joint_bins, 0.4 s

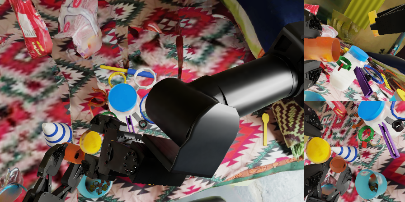R joints -79 -25 79 -130 61 -55 67, 311 109 270, 42 48 -77, -88 41 -23, 51. L joints 4 84 -59 -130 -10 4 42, 324 178 165, 83 -53 -18, -43 -39 -81, 39. Camera 158 6 865, 34 -8 -94, -23 -97 0

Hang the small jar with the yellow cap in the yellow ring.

129 128 128 128 129 128 128 28 128 109 129 139 131 113 145 0
